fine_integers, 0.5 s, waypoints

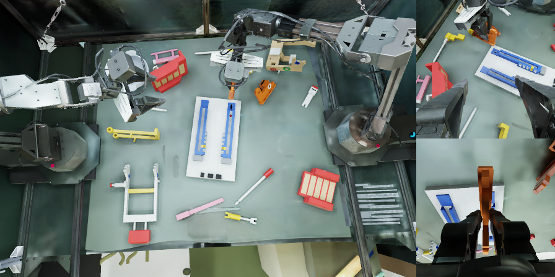R 166 -74 93, -44 9 -90, -23 -97 2, 8. L 98 138 241, 28 -78 -56, -93 -36 2, 62. Camera -204 20 861, 26 -1 -97, -6 -100 -1
16587,-7418,9273,-30030,3574,7074,788,9839,13757,24059,19662,-13345,10214,6246

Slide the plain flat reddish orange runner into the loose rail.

16015,-7793,6047,-30021,2567,7805,0,9838,13756,24057,19668,-13357,10206,6280
